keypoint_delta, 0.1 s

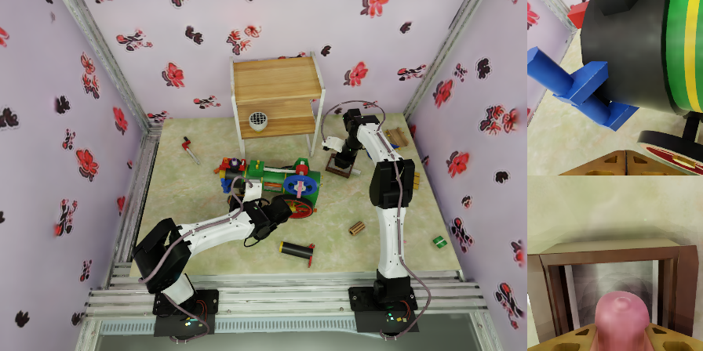R 285 924 627, -11 99 7, 45 -1 89, 21. L -107 809 417, -47 42 78, 84 49 24, 0. Camera 961, -2 85 53, 100 2 0

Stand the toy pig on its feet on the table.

R500495499504499498500501490 L500500500
